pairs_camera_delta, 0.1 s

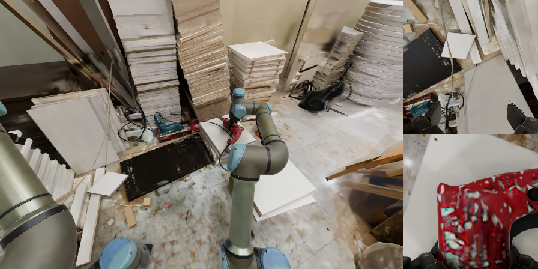R 229 -44 1175, -1 70 71, -71 50 -50, 84. L -685 24 557, 3 30 95, -100 -5 5, 88. Camera 987, 2 -70 -71

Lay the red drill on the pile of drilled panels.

R: position x=+0 y=+3 z=+2 rotation rx=-0.2 ry=-0.1 rz=+0.1 grip=-40
